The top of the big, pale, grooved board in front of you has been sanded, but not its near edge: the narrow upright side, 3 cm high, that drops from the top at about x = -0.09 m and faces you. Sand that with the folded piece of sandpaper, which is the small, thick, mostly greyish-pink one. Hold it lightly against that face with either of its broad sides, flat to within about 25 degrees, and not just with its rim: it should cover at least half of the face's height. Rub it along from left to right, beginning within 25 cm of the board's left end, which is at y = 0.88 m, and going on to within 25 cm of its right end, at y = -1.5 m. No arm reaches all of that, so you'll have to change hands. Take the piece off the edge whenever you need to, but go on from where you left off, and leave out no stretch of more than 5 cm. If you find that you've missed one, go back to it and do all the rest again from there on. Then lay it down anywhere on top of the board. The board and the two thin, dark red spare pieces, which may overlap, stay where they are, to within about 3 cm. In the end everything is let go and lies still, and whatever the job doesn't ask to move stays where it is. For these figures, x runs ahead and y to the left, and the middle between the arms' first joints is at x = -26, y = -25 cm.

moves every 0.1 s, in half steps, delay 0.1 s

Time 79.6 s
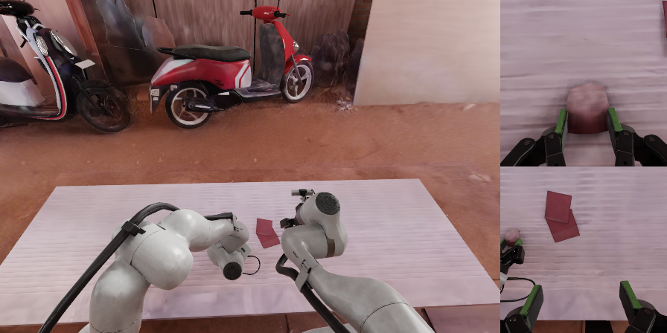C545 R557713373495594534600503508091e575630235 L491789386498578562600500504050e446641314

L496498496
L496498496
L496498496
L498498498
L498498498
L498498498500500500540
L498498498500500500540
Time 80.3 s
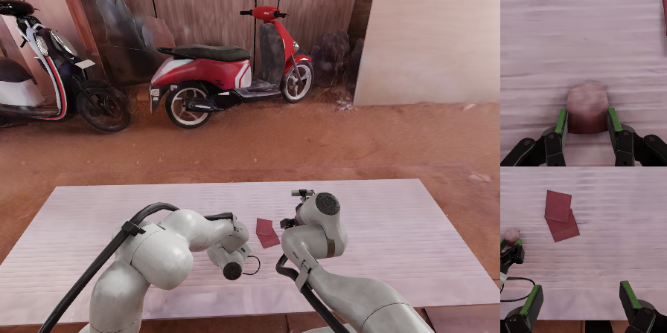C545 R557713373495594534600503508091e575630235 L491789386498578562600500504050e446641314

L498498498500500500540
L498496500502500500532
L502492504502500500519
L504492506502500500506
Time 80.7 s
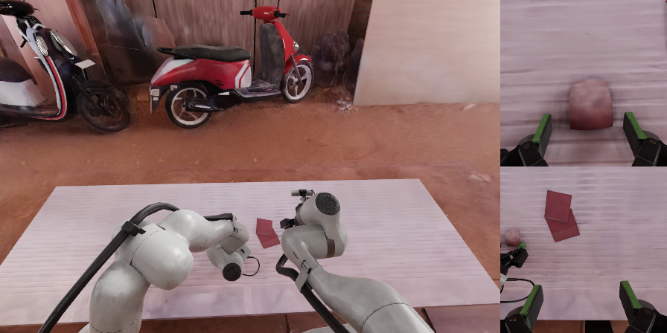C545 R557713373495594534600502508091e575630235 L490790385497579562600500504088e446641314

L504492506
L502494504
L502498502
hold
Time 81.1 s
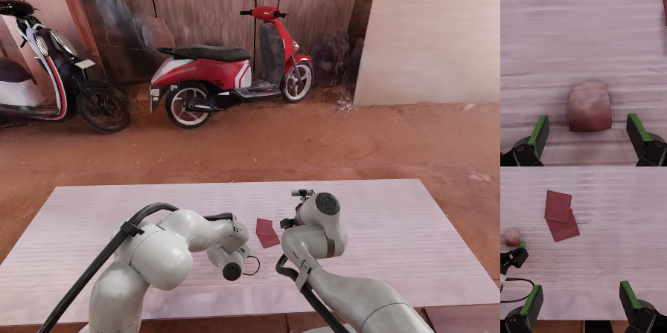C545 R557713373495594534600502508091e575630235 L490789386498578563600500504091e445641313

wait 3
L500474496
L501448490
L493420486
L485400481
L479394477
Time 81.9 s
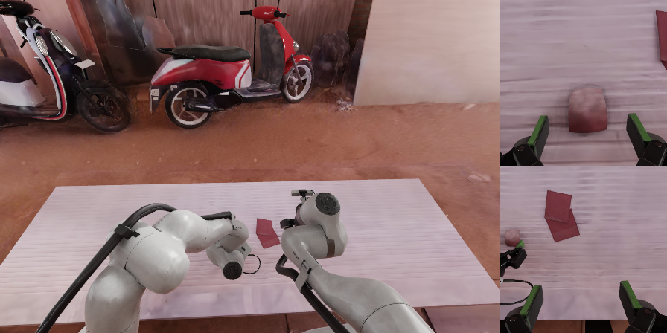C545 R557713373495594534600502508091e575630235 L491783386497577564600500504091e443638309

R490512505496500500500 L461400478492500500500
R475522513494500498500 L445408481490500499500
R465534520492498498500 L431416486488500499500
R467532522492500498500 L442440491488500499500
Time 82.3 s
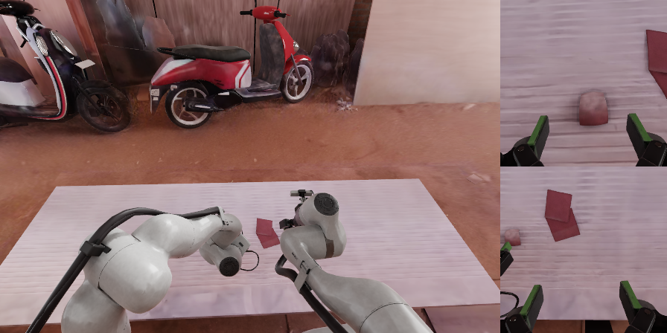C545 R555714373496594533600502508091e575630236 L487769384497577563600501503091e437630299

R458544536488500495500 L440444491488500497500
R447552549488502493500 L438444493488500497500
R435560561486502491500 L432440494488500497500
R447550559488502493500 L446450497490500495500
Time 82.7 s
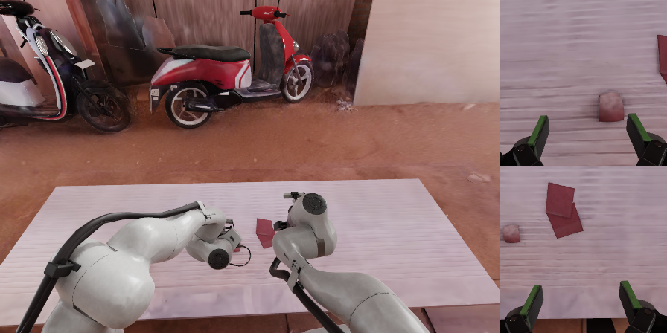C545 R550719373498595530600499508091e573627240 L478761384496580560600502504091e431625291

R446556565491504489500 L444444497492502496500
R448558569493506484500 L442440497490502495500
R444564571495508480500 L434432497490502495500
R455554562495506484500 L448442499494502494500
